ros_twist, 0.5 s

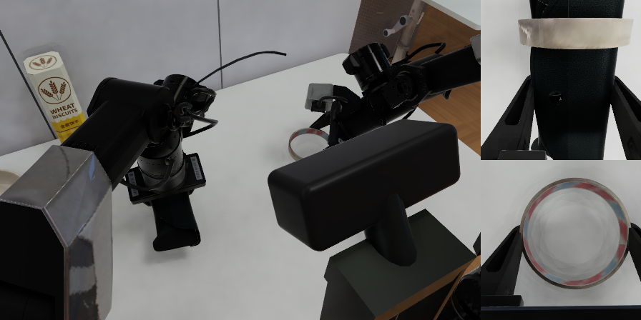R 355 -247 55, 44 46 -77, 78 -62 8, 85. L 349 42 78, 30 -5 -95, -16 -99 0, 60. Camera -25 105 565, 60 -31 -74, -46 -89 0

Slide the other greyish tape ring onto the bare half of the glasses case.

right_twist: {linear: {x: -0.061, y: 0.118, z: 0.036}, angular: {x: -0.42, y: -0.48, z: 0.35}}
right_gripper: {position: 0.072}
left_twist: {linear: {x: 0.000, y: 0.000, z: 0.000}, angular: {x: 0.00, y: 0.00, z: 0.00}}
left_gripper: {position: 0.056}
